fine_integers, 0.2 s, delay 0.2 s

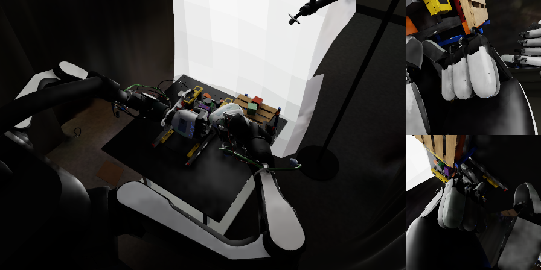R 387 -170 133, -25 23 -94, -67 -74 0, 50, tips 35 108 72, 37 34 78, 23 74 6, 39 72 -7, 54 70 -19. L 503 -37 32, 42 -36 -83, -33 -91 23, 0, tips 36 -86 69, 35 -60 71, 19 -74 13, 34 -73 -1, 49 -73 -14. Camera -164 -429 899, 55 34 -77, 53 -85 0
38651,-16953,13255,-27725,10759,4846,5047,3515,10823,7174,3713,3378,7776,2306,7431,582,3873,7237,-687,5419,7048,-1941,50304,-3726,3190,27106,-3837,6925,0,3638,-8646,6947,3465,-5963,7140,1935,-7364,1344,3401,-7322,-59,4858,-7294,-1428

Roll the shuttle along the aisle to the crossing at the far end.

38668,-16941,13263,-27721,10765,4840,5613,3523,10743,7169,3713,3383,7776,2308,7431,584,3876,7237,-683,5421,7048,-1938,49794,-3329,3771,27107,-3804,6938,0,3646,-8643,6936,3465,-5963,7140,1934,-7364,1344,3401,-7322,-59,4848,-7294,-1439
